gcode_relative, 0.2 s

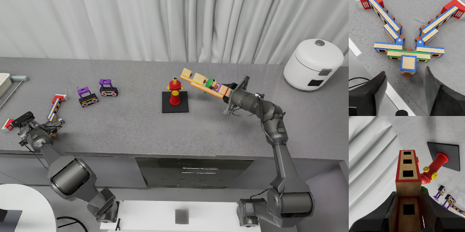R 389 -178 257, 77 45 -45, -62 39 -68, 31. L 263 585 96, 43 43 -79, 70 -71 0, 55. Camera -145 11 870, 55 1 -83, 3 -100 0

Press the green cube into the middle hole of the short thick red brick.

T1 G91 G1 X0.0 Y0.0 Z0.0 A0.0 B0.0 C0.0 S0.0
T2 G91 G1 X6.9 Y5.3 Z-12.9 A-1.1 B1.0 C-0.4 S55.0
